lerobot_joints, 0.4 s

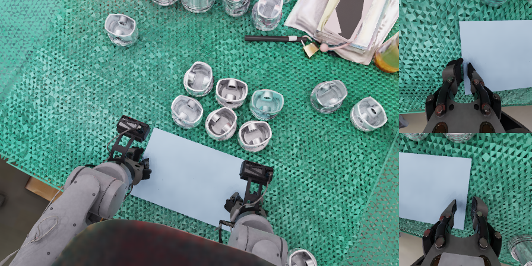R joints -106 -87 68 -109 -88 18 57, 278 -84 17, 41 15 -90, 8 -99 -13, 34. L joints 109 -83 -77 -110 81 10 -54, 281 179 18, 42 -10 -90, -4 -99 10, 9. Camera 203 3 1075, 18 6 -98, 34 -94 0
{"right_j1.pos": -105.8, "right_j2.pos": -86.5, "right_j3.pos": 67.5, "right_j4.pos": -108.7, "right_j5.pos": -88.2, "right_j6.pos": 18.1, "right_j7.pos": 57.4, "right_grip.pos": 28, "left_j1.pos": 108.7, "left_j2.pos": -83.1, "left_j3.pos": -77.4, "left_j4.pos": -109.6, "left_j5.pos": 81.0, "left_j6.pos": 9.6, "left_j7.pos": -54.0, "left_grip.pos": 7}

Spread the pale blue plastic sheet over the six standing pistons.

{"right_j1.pos": -105.8, "right_j2.pos": -86.7, "right_j3.pos": 67.6, "right_j4.pos": -108.0, "right_j5.pos": -88.1, "right_j6.pos": 18.3, "right_j7.pos": 56.3, "right_grip.pos": 0, "left_j1.pos": 108.7, "left_j2.pos": -83.1, "left_j3.pos": -77.5, "left_j4.pos": -109.6, "left_j5.pos": 81.0, "left_j6.pos": 9.5, "left_j7.pos": -54.0, "left_grip.pos": 0}
